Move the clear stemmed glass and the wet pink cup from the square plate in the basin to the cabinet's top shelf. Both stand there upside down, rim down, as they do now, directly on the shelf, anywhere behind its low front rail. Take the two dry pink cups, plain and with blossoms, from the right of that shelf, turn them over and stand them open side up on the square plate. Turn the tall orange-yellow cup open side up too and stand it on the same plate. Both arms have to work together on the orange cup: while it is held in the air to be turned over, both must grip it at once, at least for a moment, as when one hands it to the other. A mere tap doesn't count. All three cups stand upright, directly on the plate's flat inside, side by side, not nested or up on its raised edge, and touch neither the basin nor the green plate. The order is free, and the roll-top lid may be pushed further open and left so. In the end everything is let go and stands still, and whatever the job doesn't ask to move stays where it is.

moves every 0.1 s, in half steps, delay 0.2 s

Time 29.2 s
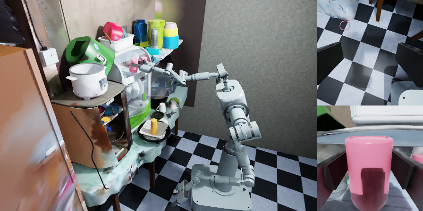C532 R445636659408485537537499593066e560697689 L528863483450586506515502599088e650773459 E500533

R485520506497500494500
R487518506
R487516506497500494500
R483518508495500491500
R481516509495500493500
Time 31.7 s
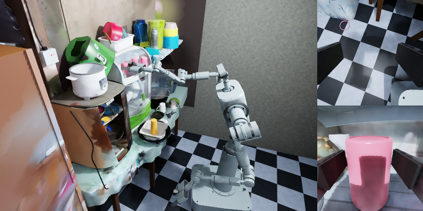C532 R422648669408501538538501592086e557691683 L528863483450586506515502599088e650773459 E500533

hold
hold
R510498497
R517498494
R517496492
R515498494
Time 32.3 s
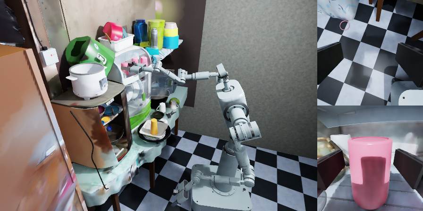C532 R423647669407501537537501593086e558691683 L528863483450586506515502599088e650773459 E500533

R515498494
R513498494
R512498496
R512498496
R510498497
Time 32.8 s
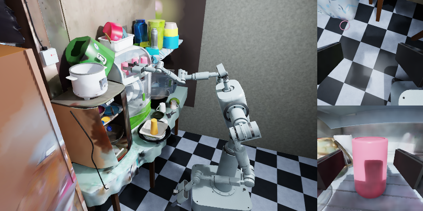C532 R427647667407501537537501593086e558693684 L528863483450586506515502599088e650773459 E500533

R508498497
R508498497
R508498497
R508498497
R510490497
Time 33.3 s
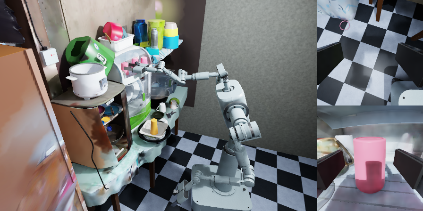C532 R429647666407501537537501593086e558693685 L528863483450586506515502599088e650773459 E500533

R513480494
R510484497
R504492499
R500498500
hold
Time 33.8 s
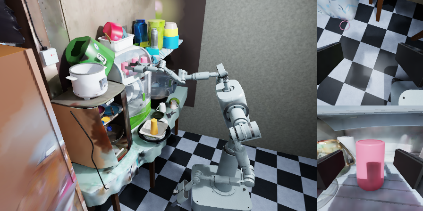C532 R431645665407501537537501593086e558693685 L528863483450586506515502599088e650773459 E500533

hold
R513496478e500498500
R546494425503496506500e500494502
R585502371508490513500e503494510
R615522343510484515500e504492516
R626542349510482513500e504488516
R613554383509484507500e504488514
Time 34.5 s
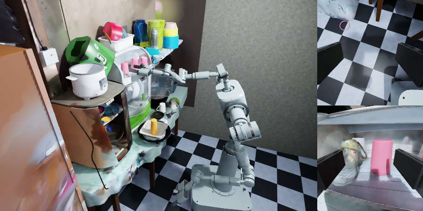C532 R445646647406495533533500594086e559692686 L528863483450586506515502599088e650773459 E500533

R573540431506490503500e503490508
R529514474e501496504
R505500493
hold
hold
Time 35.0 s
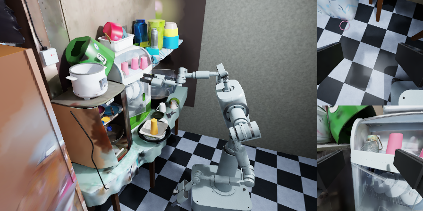C532 R465655625404489524524497597086e560692689 L528863483450586506515502599088e650773459 E500533

hold
R501526496500498500500e503514508
R504598485502492498500e513548518
R516688468503484492500e524586531
R544758454504478485500e540612539
R581798444501470480500e554622543
R617804439496466474500e567620543
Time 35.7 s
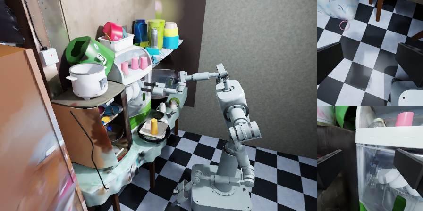C532 R469690619401493513513495599086e565705694 L528863483450586506515502599088e650773459 E500533

R640778444496468472500e570606537
R633716455494474475500e560580528
R591630473496484482500e539546517
R537548491499494492500e515518506
R508508499
